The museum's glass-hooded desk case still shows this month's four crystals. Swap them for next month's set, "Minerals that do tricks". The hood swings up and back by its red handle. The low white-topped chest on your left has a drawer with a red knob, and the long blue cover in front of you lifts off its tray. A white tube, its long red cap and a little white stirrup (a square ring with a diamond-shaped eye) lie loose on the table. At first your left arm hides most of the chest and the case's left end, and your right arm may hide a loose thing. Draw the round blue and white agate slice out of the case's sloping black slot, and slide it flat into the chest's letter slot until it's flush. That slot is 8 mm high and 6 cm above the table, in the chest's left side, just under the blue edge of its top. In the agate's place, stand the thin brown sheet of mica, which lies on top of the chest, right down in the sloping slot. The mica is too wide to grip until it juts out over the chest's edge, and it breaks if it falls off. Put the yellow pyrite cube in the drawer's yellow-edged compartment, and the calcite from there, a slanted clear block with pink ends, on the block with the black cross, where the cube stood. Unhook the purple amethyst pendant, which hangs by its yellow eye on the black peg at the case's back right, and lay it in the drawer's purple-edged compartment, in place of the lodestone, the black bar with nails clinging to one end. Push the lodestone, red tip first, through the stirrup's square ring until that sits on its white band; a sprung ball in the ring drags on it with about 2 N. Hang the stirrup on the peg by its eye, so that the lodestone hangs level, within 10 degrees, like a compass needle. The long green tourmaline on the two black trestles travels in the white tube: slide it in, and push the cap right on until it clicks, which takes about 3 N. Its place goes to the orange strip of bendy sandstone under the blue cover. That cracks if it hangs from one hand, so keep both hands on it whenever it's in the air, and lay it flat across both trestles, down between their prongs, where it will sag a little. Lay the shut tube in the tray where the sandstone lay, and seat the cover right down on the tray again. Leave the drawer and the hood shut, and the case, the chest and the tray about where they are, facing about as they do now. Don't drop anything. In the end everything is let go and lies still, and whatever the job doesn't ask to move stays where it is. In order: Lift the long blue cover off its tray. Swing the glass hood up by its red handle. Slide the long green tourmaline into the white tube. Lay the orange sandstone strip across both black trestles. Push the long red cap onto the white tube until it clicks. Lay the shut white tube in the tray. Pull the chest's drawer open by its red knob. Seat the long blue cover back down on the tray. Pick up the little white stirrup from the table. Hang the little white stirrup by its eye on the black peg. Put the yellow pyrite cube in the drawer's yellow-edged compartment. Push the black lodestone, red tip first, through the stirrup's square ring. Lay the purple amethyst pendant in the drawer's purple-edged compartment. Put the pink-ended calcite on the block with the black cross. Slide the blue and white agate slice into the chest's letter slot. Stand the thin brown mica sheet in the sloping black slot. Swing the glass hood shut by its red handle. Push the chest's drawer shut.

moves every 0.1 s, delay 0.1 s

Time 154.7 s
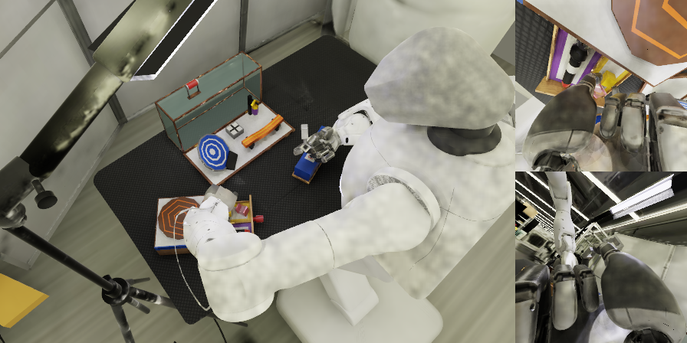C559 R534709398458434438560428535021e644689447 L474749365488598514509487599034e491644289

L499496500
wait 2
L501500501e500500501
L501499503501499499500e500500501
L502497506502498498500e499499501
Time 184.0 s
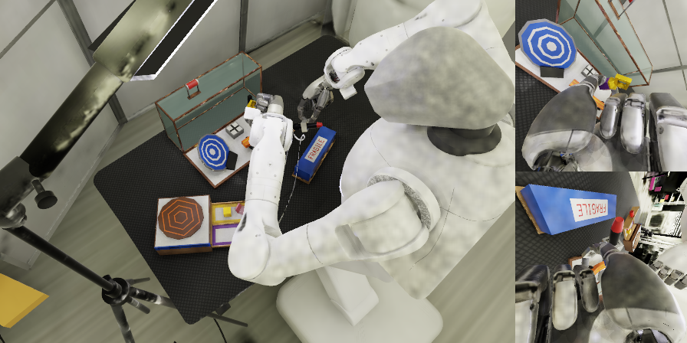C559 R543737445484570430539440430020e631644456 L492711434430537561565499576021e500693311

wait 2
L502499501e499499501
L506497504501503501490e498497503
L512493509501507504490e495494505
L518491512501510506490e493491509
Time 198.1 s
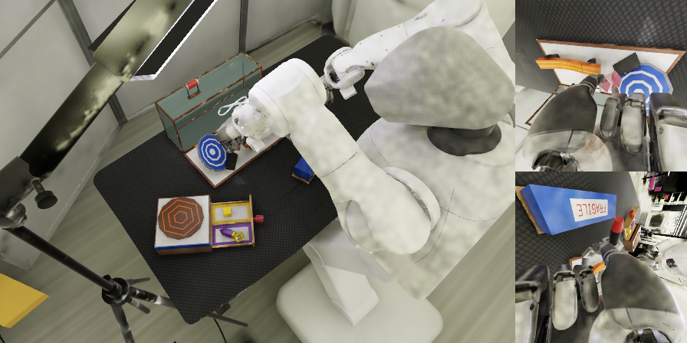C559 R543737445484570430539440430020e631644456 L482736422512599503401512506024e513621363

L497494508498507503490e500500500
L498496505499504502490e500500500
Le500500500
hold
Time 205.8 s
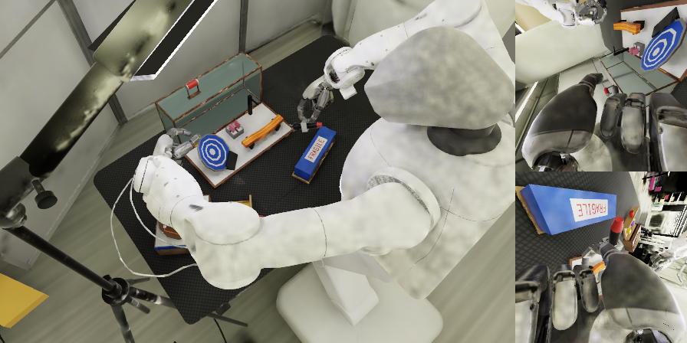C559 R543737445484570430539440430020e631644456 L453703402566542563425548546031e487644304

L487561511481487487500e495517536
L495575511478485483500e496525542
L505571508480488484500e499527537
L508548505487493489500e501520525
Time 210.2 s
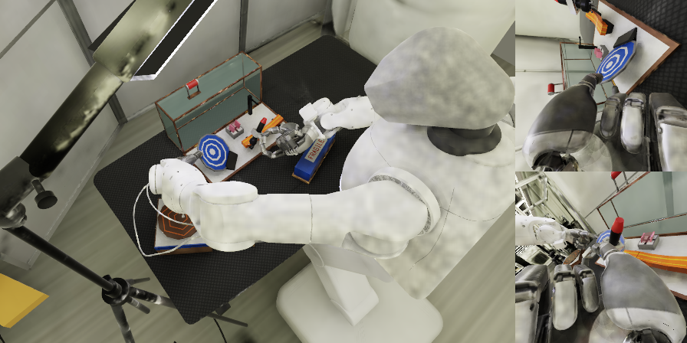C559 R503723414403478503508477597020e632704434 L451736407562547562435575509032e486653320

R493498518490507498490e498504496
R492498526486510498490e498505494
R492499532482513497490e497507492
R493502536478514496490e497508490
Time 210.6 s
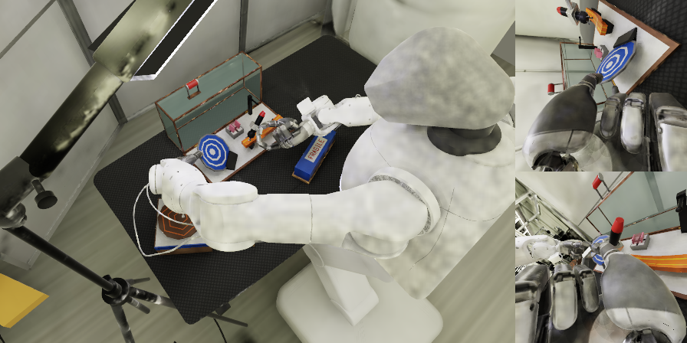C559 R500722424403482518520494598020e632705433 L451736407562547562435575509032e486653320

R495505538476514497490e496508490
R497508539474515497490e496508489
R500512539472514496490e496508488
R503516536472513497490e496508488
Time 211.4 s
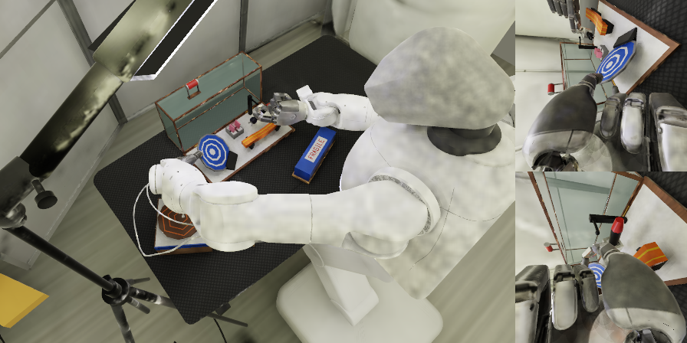C559 R501733456420524555557559557020e629712423 L451736407562547562435575509032e486653320

R505511510486505500490e499504494
R503507506492503500490e499502496
R501502501e499501499
hold
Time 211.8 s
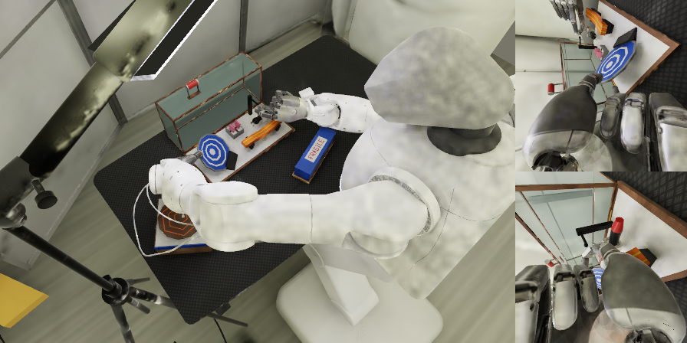C559 R502736459423532555560566546020e628713421 L451736407562547562435575509032e486653320

hold
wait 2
R499500501501499501490
R498500502
R497498503
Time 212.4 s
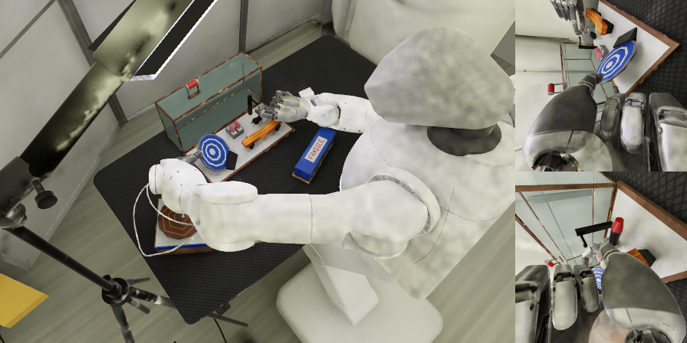C559 R502736460422531555559566546020e628713421 L451736407562547562435575509032e486653320

R497498502501500501490e493504490
R498498502e493505488
R498500500500500501490
R498499502
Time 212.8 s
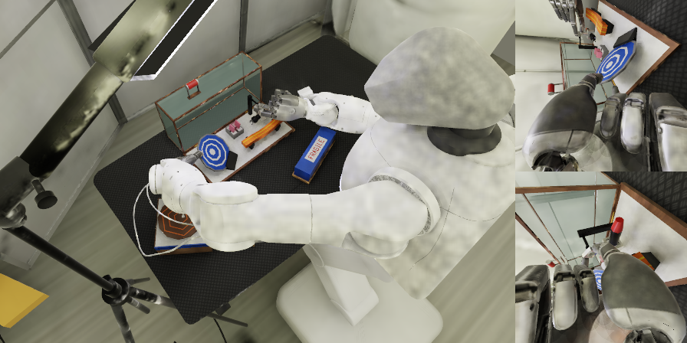C559 R501736461422530555559566547020e626714419 L451736407562547562435575509032e486653320

R498499502501500502490
R498499502
R497499502
R497499502e494501496
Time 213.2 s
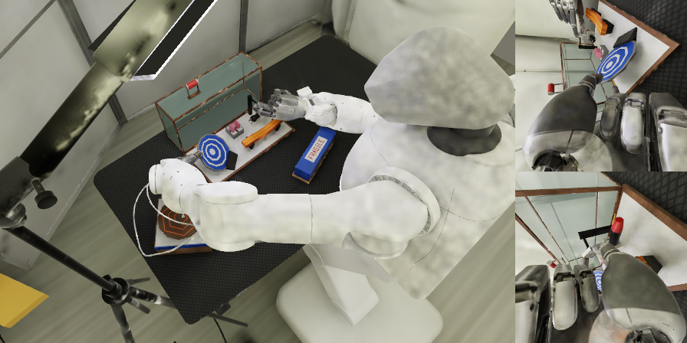C559 R500736462422528556558567547020e624714419 L451736407562547562435575509032e486653320

R497499502e495501496
R497500501
R498499502
R498500502
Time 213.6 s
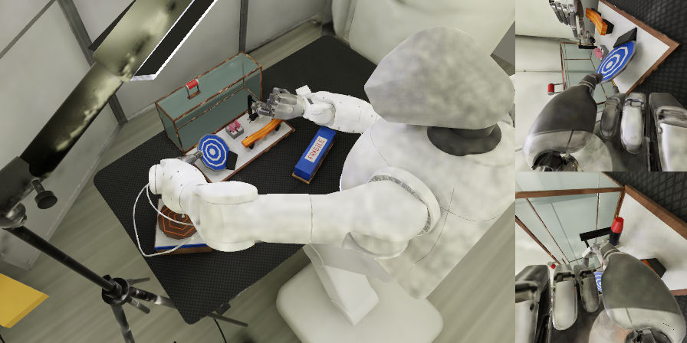C559 R499735463422528556558567547020e622713418 L451736407562547562435575509032e486653320

R497500502
R497499502
R497498502
R497499502
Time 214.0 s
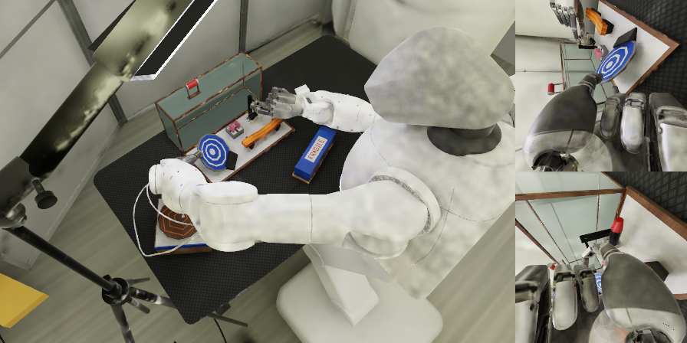C559 R498736464422528556558567547020e621713419 L451736407562547562435575509032e486653320

R498499502
R498499502
R497499502
R498499501
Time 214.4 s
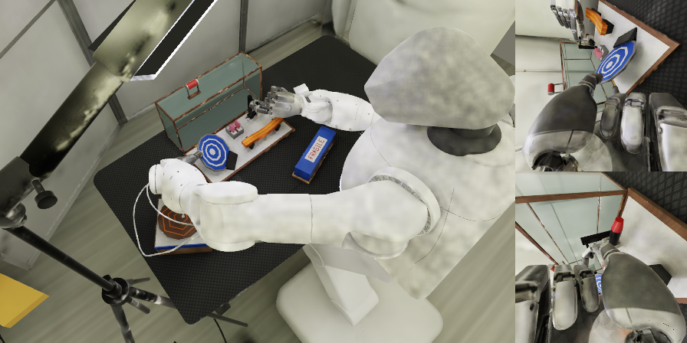C559 R497736465422528556558567547020e620712419 L451736407562547562435575509032e486653320

R499500501
R499502501
R498502501
R498502501
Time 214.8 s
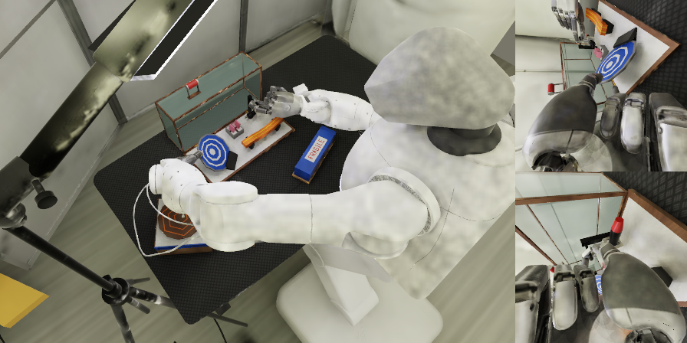C559 R497737466422528556558567547020e619711420 L451736407562547562435575509032e486653320

hold
hold
hold
hold
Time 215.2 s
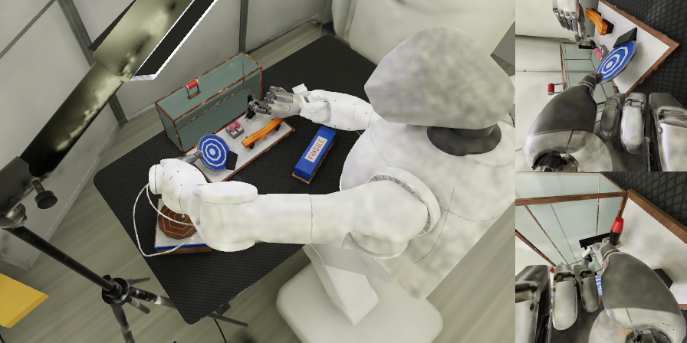C559 R497737466422528556558567547020e618711420 L451736407562547562435575509032e486653320

R500500500500500500518
R500500500500500500518
R500500500500500500514
hold
hold
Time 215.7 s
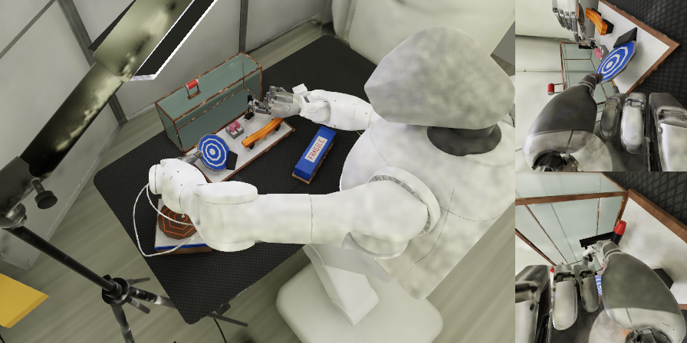C559 R497737466422528556557567547033e618711420 L451736407562547562435575509032e486653320

hold
hold
R505498496
R509496493
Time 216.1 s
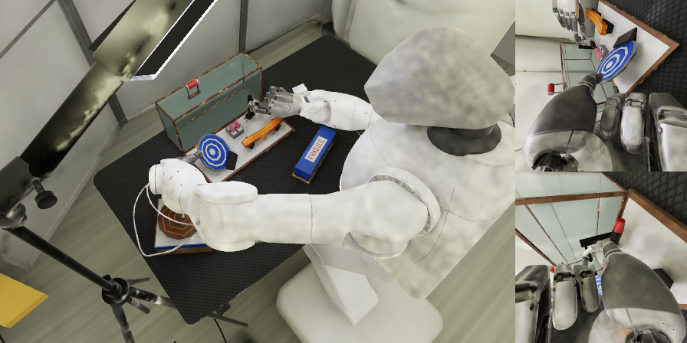C559 R497736465421528555557567548033e620712419 L451736407562547562435575509032e486653320

R512498493
R512498493
R508499496
R520488501501502500500
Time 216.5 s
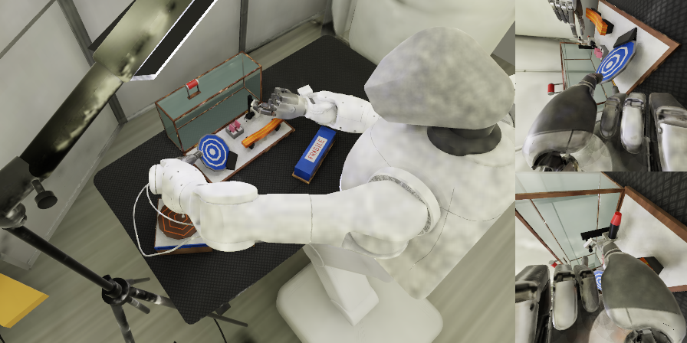C559 R501734462421528555557567548033e628715418 L451736407562547562435575509032e486653320

R534476504503503501500
R541475505505504501500
R541474506505505501500e538507488
R541473507504505502500e535505486
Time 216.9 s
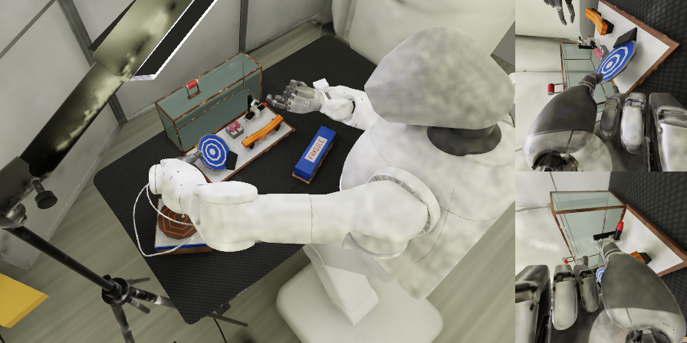C559 R517722464424522561558565549034e642717416 L451736407562547562435575509032e486653320

R541473506504504502500
R541473506505504501500
R541472506505504501500
R540472506504504502500e530497488
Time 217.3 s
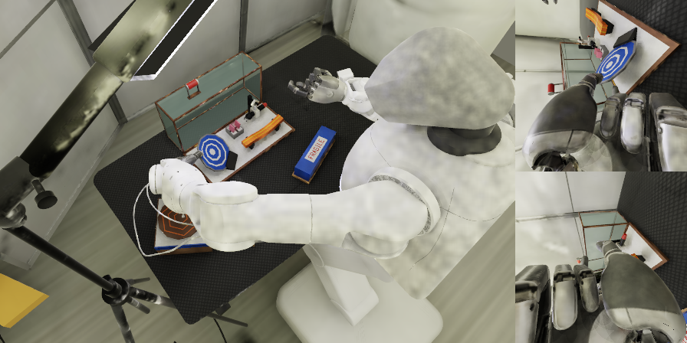C559 R535709467427515567559564550034e656716412 L451736407562547562435575509032e486653320

R540472506505505502500e528497485
R523485502503503501500
R506498501
hold
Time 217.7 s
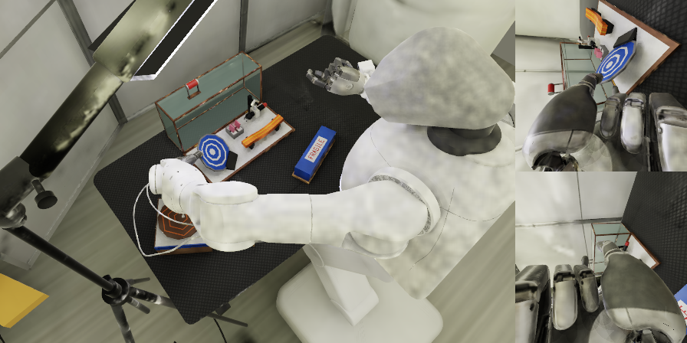C559 R545702468430510571560563550034e664715409 L451736407562547562435575509032e486653320

hold
L501501501
L501502502
L502502502
L503501502
L503501503
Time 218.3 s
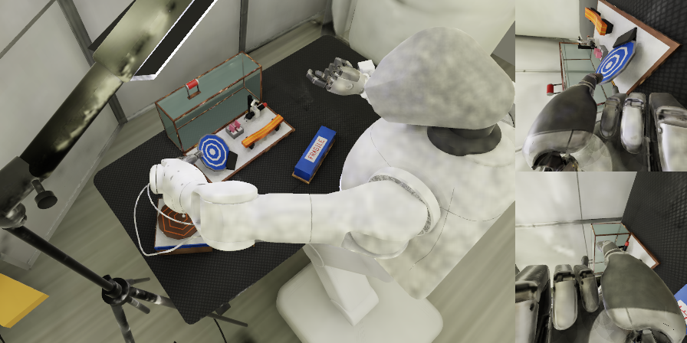C559 R545702468430510571560563550034e664715409 L452737407562547562435575509032e486654320

L502502503
L502502503
L502502503
L502501502
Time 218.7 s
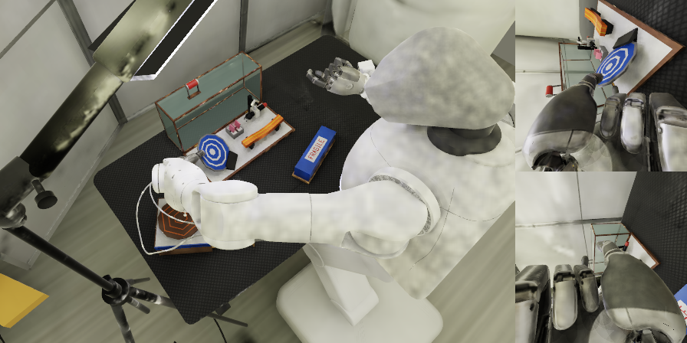C559 R545702468430510571560563550034e664715409 L453738409562547562435575509032e486654321

L502501502
L502501502
L503502503
L503502503
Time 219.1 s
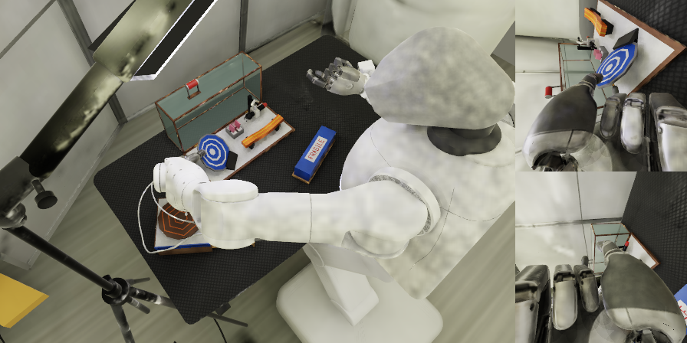C559 R545702468430510571560563550034e664715409 L453738409562547562435575509032e486654321

L503502502
L502502502
L502502503
L503501503
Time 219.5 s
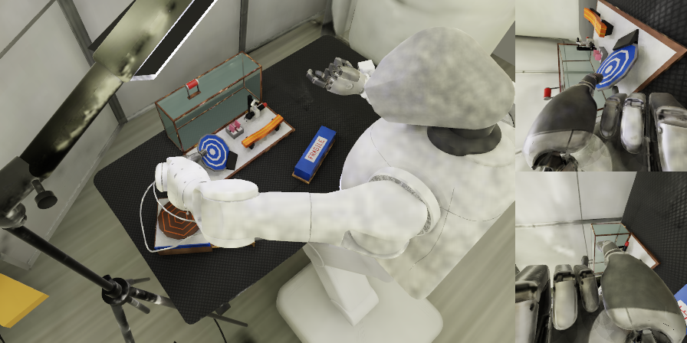C559 R545702468430510571560563550034e664715409 L454739410562547562435575509032e486655322

L503501503
L502502502
L502502502
L503502503
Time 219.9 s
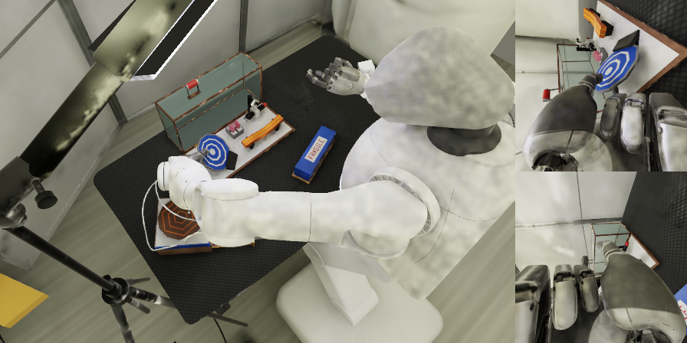C559 R545702468430510571560563550034e664715409 L455739411562547562435575509032e486655323

L503502503
L503502503
L502501503
L502501502
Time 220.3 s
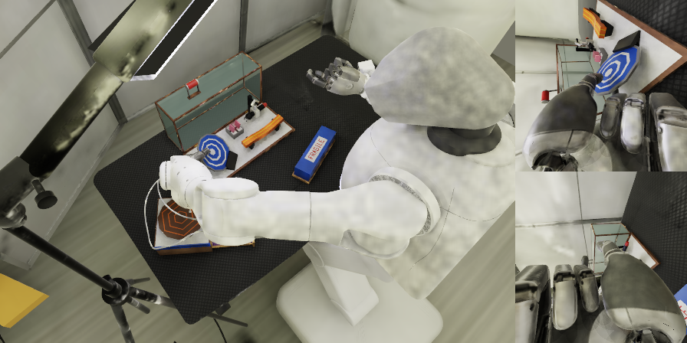C559 R545702468430510571560563550034e664715409 L456740412562547562435575509032e486655323

hold
hold
hold
hold
L500500500501500500468
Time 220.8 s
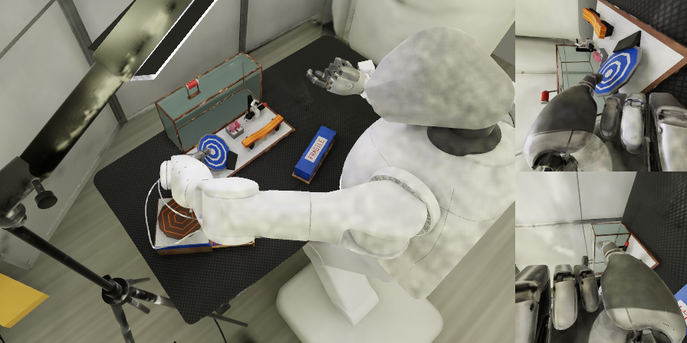C559 R545702468430510571560563550034e664715409 L457740412562547562435575509032e486655323

L500500500501500500468
L500500500500500500495
hold
hold
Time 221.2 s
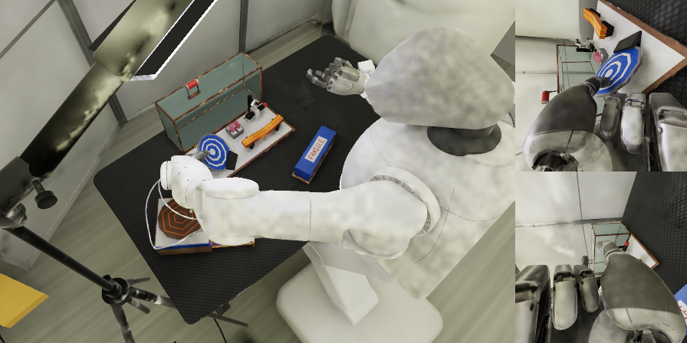C559 R545702468430510571560563550034e664715409 L457740413563547563435575509003e486655323

hold
L493493501
L486486502
L490473502
L496463501
L497457501
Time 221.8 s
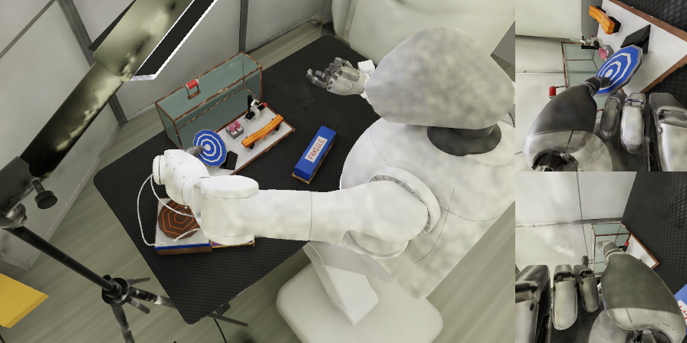C559 R545702468430510571560563550034e664715409 L453732413563547562435575509003e486652322

L499455501
L499473500
L499493500
hold
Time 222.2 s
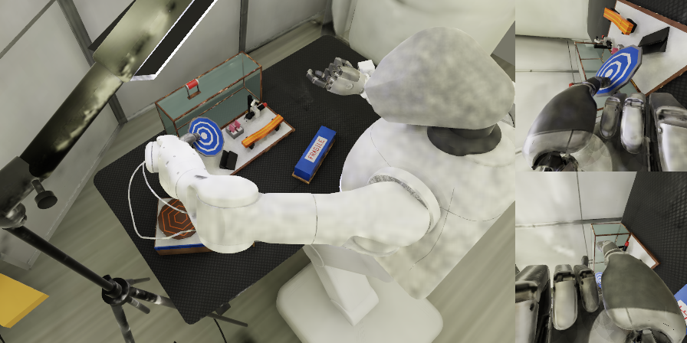C559 R545702468430510571560563550034e664715409 L452719413562547563435575509003e486645317

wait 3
L500501498500500498500e500501498
L501505491501497495500e500505491
L502510481503493491500e500509480
L502514471504490487500e501512471
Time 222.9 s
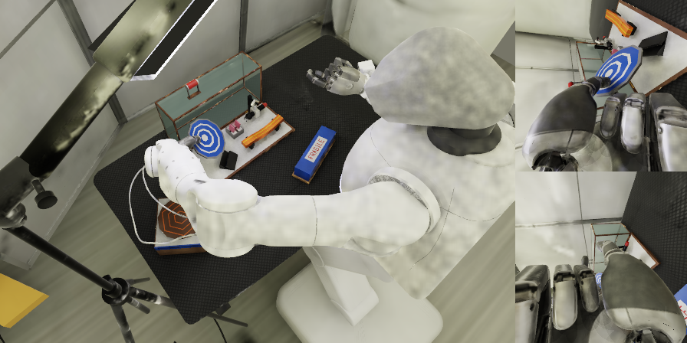C559 R545702468430510571560563550034e664715409 L453720410563542565439579508003e486647314

L501515462504486484500e503514463
L499514454505483482500e507514456
L497510446506481482500e512511450
L495505440506480482500e517506446
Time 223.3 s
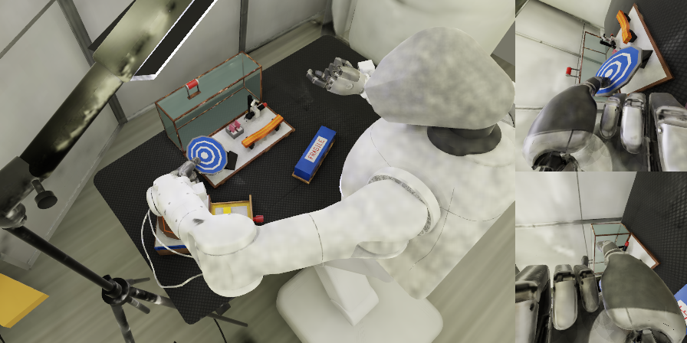C559 R545702468430510571560563550034e664715409 L454726391552518583462592503003e490652294

L492499434505479483500e523500445
L491492429504478485500e528492445
L490484428504477488500e533484448
L490477428503478491500e536476454
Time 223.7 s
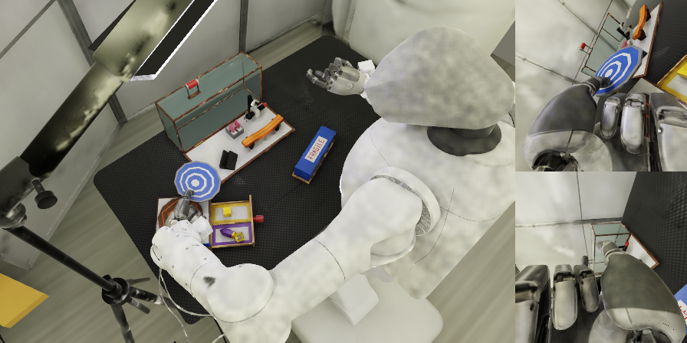C559 R545702468430510571560563550034e664715409 L451723366529503596482598502003e499650275

L492470431502480493500e538469461
L494466437501482495500e538464469
L497463444499484497500e537461478
L500462453498487499500e535460485
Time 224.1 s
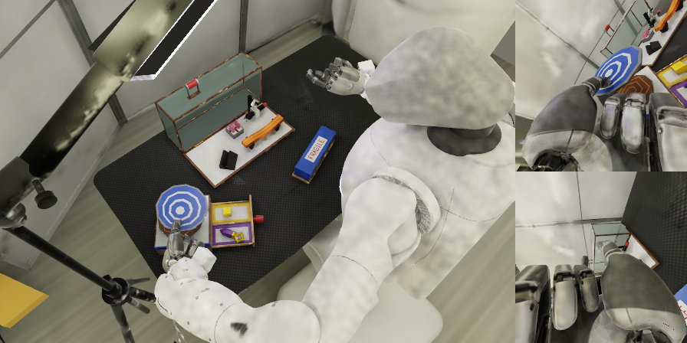C559 R545702468430510571560563550034e664715409 L448707336498499600491600501003e516636259

L502465463498490500500e531462493
L503469473497492500500e526466498
L504474481497494500500e521472501
L503480487498496500500e516479502
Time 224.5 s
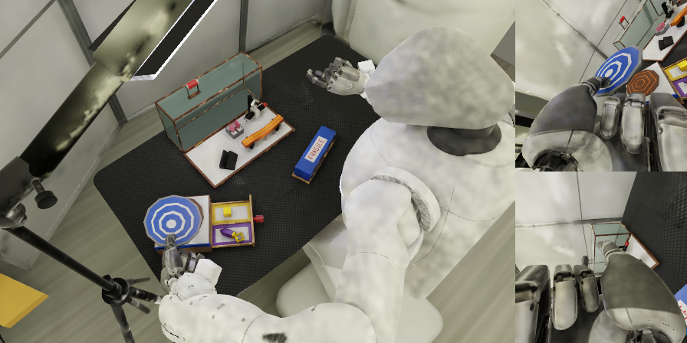C559 R545702468430510571560563550034e664715409 L449695325486501599492600497003e526624256

L502488493499497500500e507483505
L503494497498497501500e500477511
L504496498498497501500e499474513
L504496497498497501500e499474513
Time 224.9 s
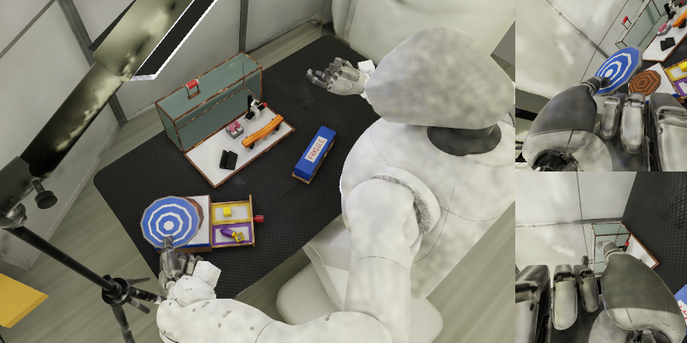C559 R545702468430510571560563550034e664715409 L448691323486501599492600498003e529625254

L504496498498497501500e499474513
L504496498498497501500e499474513
L504496498498497501500e499474513
L504496498498497501500e499474513
L504496498498497501500e499474513
L504496498498497501500e499474513
L504496498498497501500e499474513
L504496498498497501500e499474513
L504496498498497501500e499474513
L504496498498497501500e499474513
L504496498498497501500e499474513
L504496498498497501500e499474513
L504496498498497501500e499474513
L504496498498497501500e499474513
L504496498498497501500e499474513
L504496498498497501500e499474513
L504496498498497501500e499474513
L504496498498497501500e499474513
L504496498498497501500e499474513
L504496498498497501500e499474513
L504496498498497501500e499474513
L504496498498497501500e499474513
L504496498498497501500e499474513
L499525494500497496500e489503504
L501580478499489488500e465512513
L512618460495484483500e452522520
L520596461493488486500e463521517
L513542481496495494500e485510508
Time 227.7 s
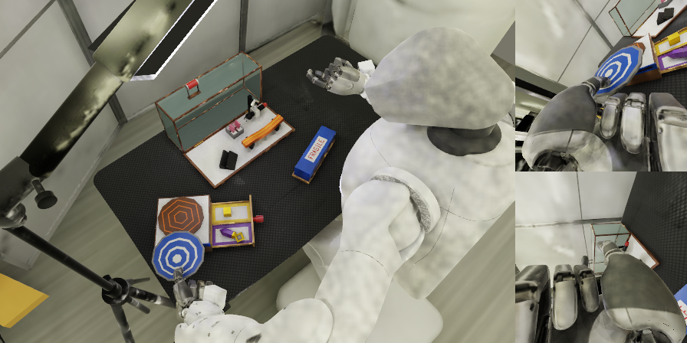C559 R545702468430510571560563550034e664715409 L450725311470510595510599493003e518630259

L503507497
hold
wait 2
L497509498502499502500e493510502
L491529495506498506500e480530509
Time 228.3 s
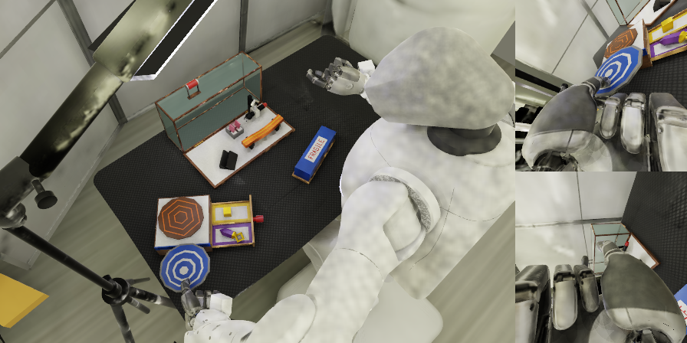C559 R545702468430510571560563550034e664715409 L452733307467511594511599492003e512635262

L489540496508499508500e472543517
L493530502506500506500e477534517
L498513503502500503500e491514508
L500503501
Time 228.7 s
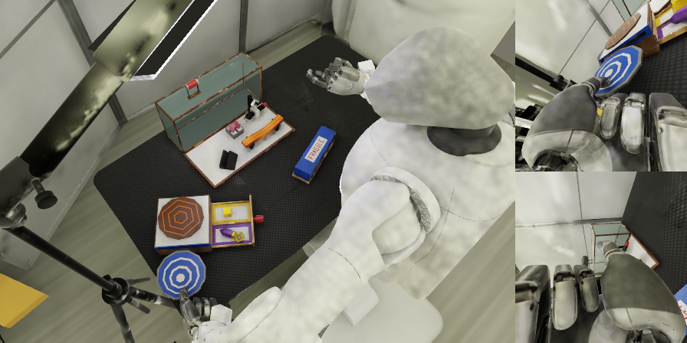C559 R545702468430510571560563550034e664715409 L449744306465501594503600500003e505646266

L499500501
hold
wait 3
L500500501500501499500
L500500503
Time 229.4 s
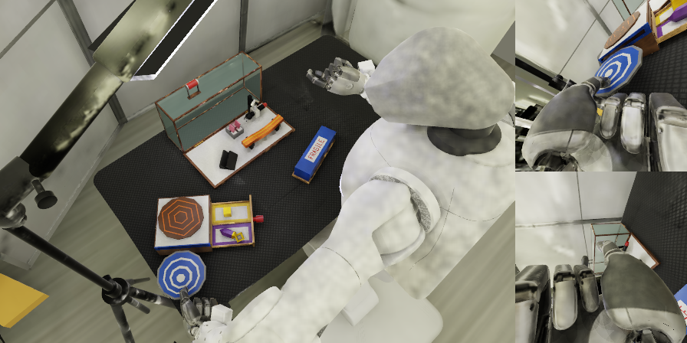C559 R545702468430510571560563550034e664715409 L449744306466501594503600500003e505646266

L500499504501500498500
L500500504
L499500503
L499500503
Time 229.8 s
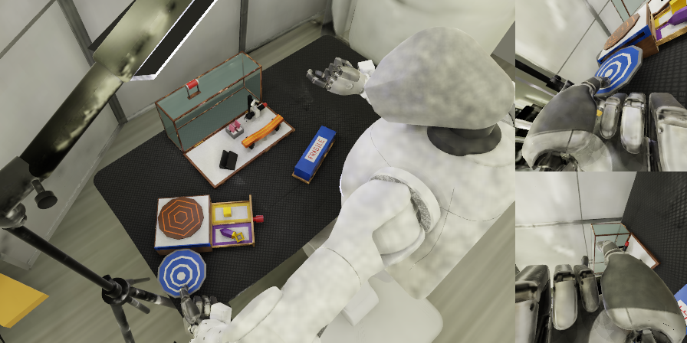C559 R545702468430510571560563550034e664715409 L448744308466501594504600501003e505646266

L500500504
L500500504
L500500504
L500500504
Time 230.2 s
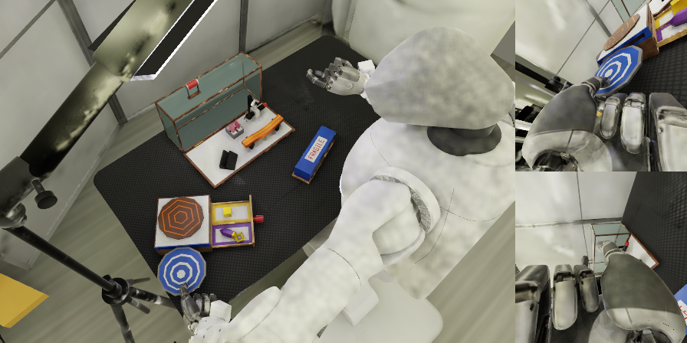C559 R545702468430510571560563550034e664715409 L448744309466501594505600501003e505646266

L500500503
L500500503
L500500503
hold
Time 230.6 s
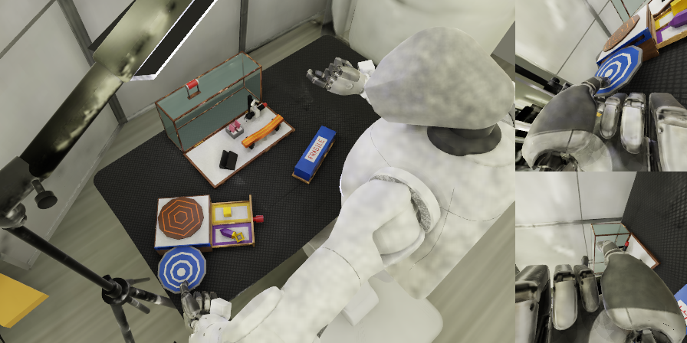C559 R545702468430510571560563550034e664715409 L448744310466501594505600501003e505646266

hold
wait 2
L499501506
L499500512
L499500514
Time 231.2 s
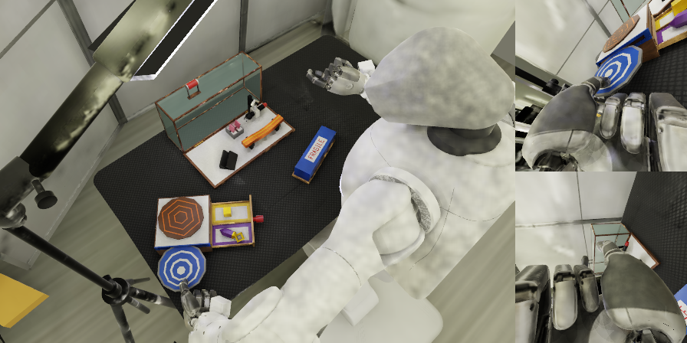C559 R545702468430510571560563550034e664715409 L448744312466501594505600500003e505646266

L499500514
L499500514
L499500512
L499500511
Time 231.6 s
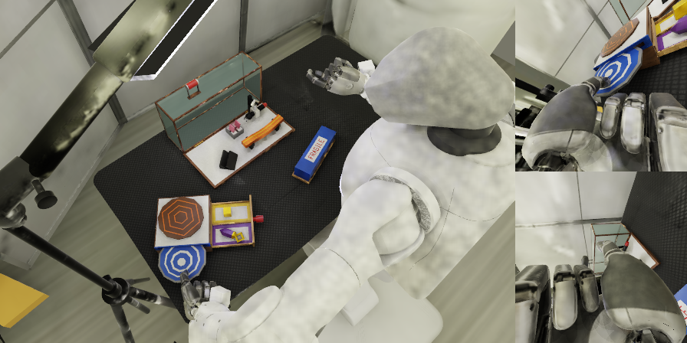C559 R545702468430510571560563550034e664715409 L448744318466501594505600501003e504647267

L500500506
L500500506
L499500507
L499500508
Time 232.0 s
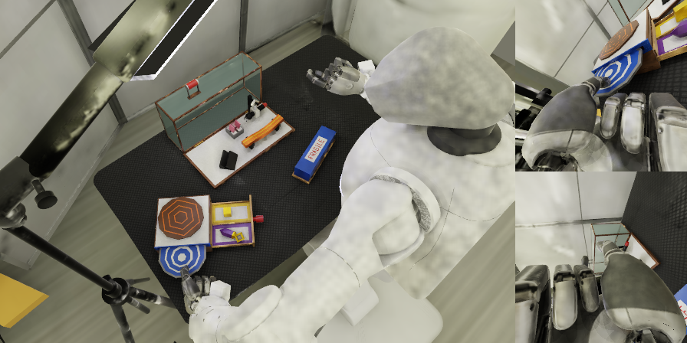C559 R545702468430510571560563550034e664715409 L447744321466501594505600500003e504647267

L500500507
L500500507
L499500506
L499500505
